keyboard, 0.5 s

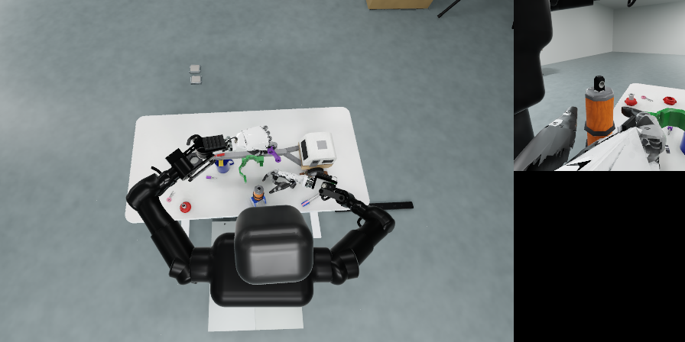R 58 1016 310, -88 1 -48, -48 0 88, 51, tips -17 110 201, -16 176 213, -29 117 165, -49 121 160, -70 124 156. L 63 846 398, 59 81 -6, 79 -56 25, 25, tips 20 107 206, 21 163 209, 30 114 158, 51 119 153, 72 125 149. Camera 1207, 1 94 35, 100 -1 0

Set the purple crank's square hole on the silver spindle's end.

R> a9 f8 s6 z6 L> x25
